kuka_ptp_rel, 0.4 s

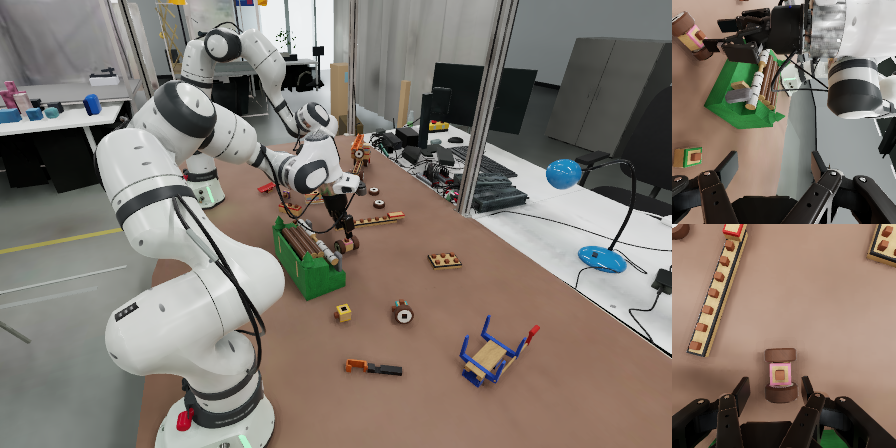R joints -70 -48 118 -115 50 142 14, 422 -53 85, 25 2 -97, 14 -99 2, 65. L joints -14 18 -6 -124 -62 94 63, 336 157 214, -60 -74 -30, -31 -13 94, 84. Camera 53 -936 716, 30 79 -53, 93 -36 0

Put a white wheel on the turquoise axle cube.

R: PTP_REL {A1 -0.07, A2 0.37, A3 0.15, A4 -0.15, A5 -0.38, A6 0.20, A7 0.18}
R: GRIP(63.4)
L: PTP_REL {A1 0.00, A2 0.00, A3 0.00, A4 0.00, A5 0.00, A6 0.06, A7 0.00}
L: GRIP(83.0)
